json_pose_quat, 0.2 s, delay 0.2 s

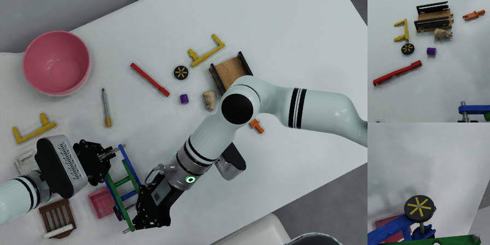R 219 103 102, -23 72 -66, -94 0 33, 6. L 370 101 82, 15 -64 -75, -98 1 -21, 8. Camera 171 35 949, 21 -11 -97, -47 -88 0
{"right": {"position": [0.219, 0.103, 0.102], "rotation": [0.162, -0.595, 0.688, 0.382], "gripper": 0.006}, "left": {"position": [0.370, 0.101, 0.082], "rotation": [0.172, 0.633, -0.690, 0.307], "gripper": 0.008}}

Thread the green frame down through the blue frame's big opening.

{"right": {"position": [0.266, 0.103, 0.089], "rotation": [0.162, -0.594, 0.689, 0.383], "gripper": 0.000}, "left": {"gripper": 0.000}}
